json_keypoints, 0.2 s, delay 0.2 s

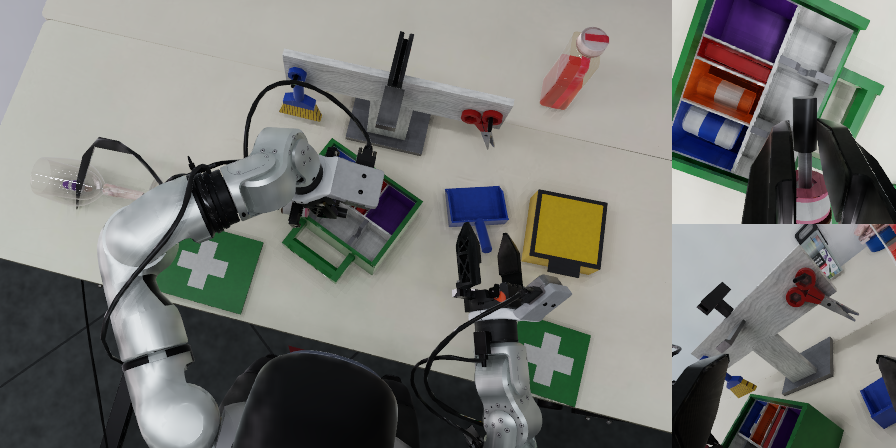R 304 -137 160, 96 28 0, 19 -68 -71, 80. L 305 61 116, -4 -35 -94, -100 -3 5, 13. Camera 74 -2 940, 25 6 -97, 24 -97 0
{"right": {"points": [188.4, -170.4, 159.9, 294.0, -103.4, 195.3, 313.4, -171.2, 124.2]}, "left": {"points": [309.4, 102.4, 228.9, 288.7, 60.1, 117.3, 321.3, 61.2, 115.6]}}

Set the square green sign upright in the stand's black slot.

{"right": {"points": [188.3, -170.4, 159.9, 293.9, -103.0, 195.7, 313.4, -171.7, 123.7]}, "left": {"points": [307.9, 64.1, 225.6, 287.6, 24.6, 113.7, 306.9, 19.5, 113.7]}}
